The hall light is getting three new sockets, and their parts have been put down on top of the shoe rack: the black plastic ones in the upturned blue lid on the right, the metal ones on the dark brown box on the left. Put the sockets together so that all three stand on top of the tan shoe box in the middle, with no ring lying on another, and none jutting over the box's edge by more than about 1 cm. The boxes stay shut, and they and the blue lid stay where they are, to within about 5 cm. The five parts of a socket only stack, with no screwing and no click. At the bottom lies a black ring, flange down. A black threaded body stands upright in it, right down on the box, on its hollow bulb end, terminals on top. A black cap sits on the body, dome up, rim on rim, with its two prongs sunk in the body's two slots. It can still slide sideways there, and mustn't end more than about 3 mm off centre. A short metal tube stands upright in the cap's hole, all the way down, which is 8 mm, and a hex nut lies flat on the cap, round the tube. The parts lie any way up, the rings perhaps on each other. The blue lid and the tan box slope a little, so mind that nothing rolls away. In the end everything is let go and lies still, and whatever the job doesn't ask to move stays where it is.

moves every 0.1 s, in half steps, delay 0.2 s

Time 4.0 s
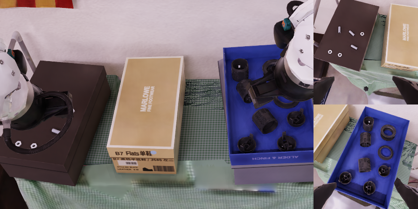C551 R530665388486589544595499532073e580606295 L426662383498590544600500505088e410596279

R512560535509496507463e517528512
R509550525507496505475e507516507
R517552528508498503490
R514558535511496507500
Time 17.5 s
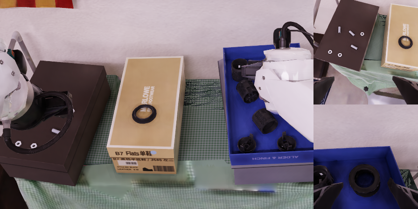C551 R535695430508568573599500489069e568639316 L426662383498590544600500505088e410596279

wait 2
R501510506502500500500
R501518514
R502526520502500500500
R505526526
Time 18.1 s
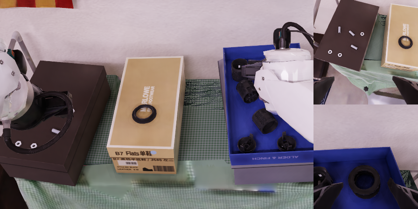C551 R536697431508567574599500489069e567640316 L426662383498590544600500505088e410596279

R504524522
R504518518
R501512514
R501508510
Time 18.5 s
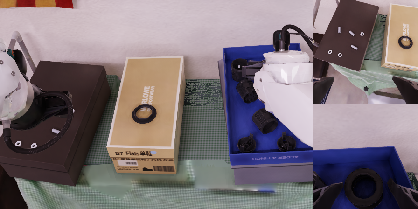C551 R536701436508567574599500489069e563644318 L426662383498590544600500505088e410596279

R500504504502500500476
R500502500502500500476
R500502498500498500487
R502500500500500500490
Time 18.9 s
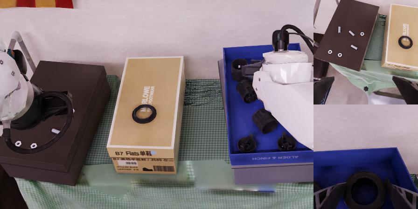C551 R536702437508566575599501489055e561645318 L426662383498590544600500505088e410596279

R502500500500500500490
R502500500500500500490
R502496500
R500492500
R500480500
R500468502
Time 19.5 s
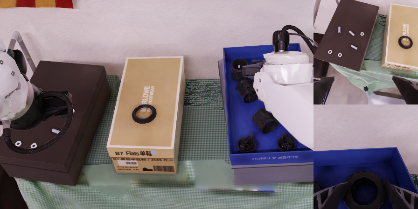C551 R536702437508566575599500489055e561644318 L426662383498590544600500505088e410596279

R500462504
R498462504
R498474504
R498488502
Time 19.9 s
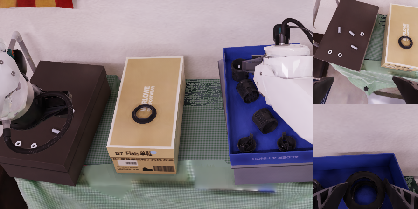C551 R537696437508566574599500489055e561643318 L426662383498590544600500505088e410596279

R498496500
R498496500
R498496502
R498496502
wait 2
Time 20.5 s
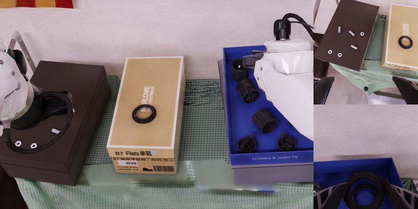C551 R537695438508566575599500489055e562642318 L426662383498590544600500505088e410596279

hold
R493492489501500510490 L514502501505504493468
R490486477502500520490 L528504501511510487468
R489480467503500528490 L544506499514518478481
R486478459503500534490 L552506501517522472500
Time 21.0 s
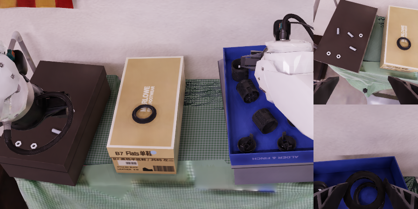C551 R535694435503566575599508489055e566641316 L428662384502588547600496502060e407599278

R483476455504500536490 L556508500517522470500e450542481
R483476453504500536490 L556508500517522470500e458542484
R481476454504500536490 L552508499517522474500
R481476456504500536490 L554508498517522472500
